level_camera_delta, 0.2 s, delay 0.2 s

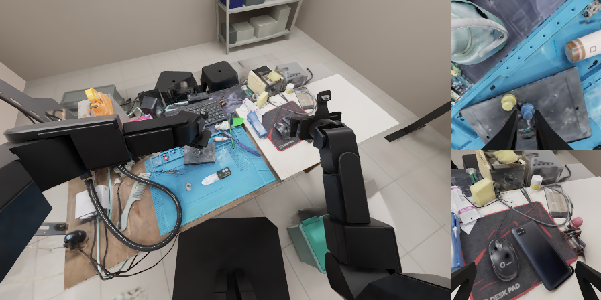R 283 407 347, 6 54 84, 99 -16 3, 99. L -104 533 312, 2 100 7, 96 0 -28, 17. Base. Camera 565, 0 87 48, 100 0 0

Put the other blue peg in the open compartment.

R500500500500500500500 L500500502501500500485 B500500500
